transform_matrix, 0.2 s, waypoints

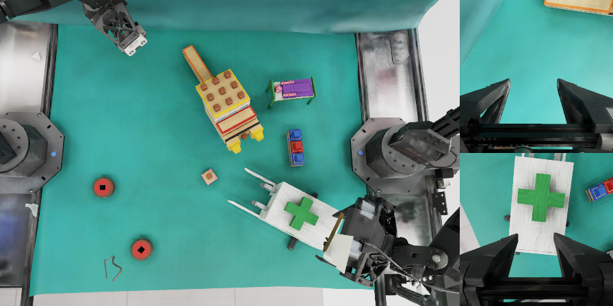R -182 -253 201, 19 39 -90, 93 -37 3, 43. L 233 176 197, 15 -17 -97, -78 -62 -1, 56. Camera -145 -12 826, 18 -5 -98, 0 -100 5
right matrix: 0.324 0.927 0.188 -0.182 0.842 -0.373 0.389 -0.253 0.431 0.032 -0.902 0.201; gripper: 0.043
left matrix: 0.607 -0.781 0.150 0.233 -0.763 -0.625 -0.168 0.176 0.225 -0.013 -0.974 0.197; gripper: 0.056

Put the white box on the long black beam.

right matrix: 0.387 0.891 0.235 -0.174 0.775 -0.453 0.441 -0.255 0.500 0.011 -0.866 0.180; gripper: 0.042
left matrix: 0.610 -0.777 0.155 0.234 -0.757 -0.630 -0.174 0.175 0.233 -0.011 -0.973 0.198
